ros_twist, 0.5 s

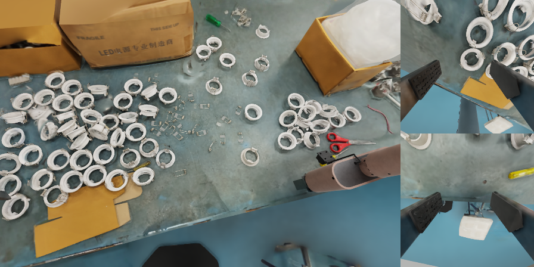R 456 -382 99, 1 -1 -100, 22 -98 1, 78. L 435 428 96, 4 3 -100, 69 -73 0, 82. Camera 399 -26 633, 36 -10 -93, -7 -99 8

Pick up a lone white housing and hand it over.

right_twist: {linear: {x: 0.144, y: 0.152, z: 0.001}, angular: {x: 0.00, y: -0.01, z: 1.21}}
right_gripper: {position: 0.072}
left_twist: {linear: {x: 0.000, y: 0.000, z: 0.000}, angular: {x: 0.00, y: 0.00, z: 0.00}}
left_gripper: {position: 0.082}
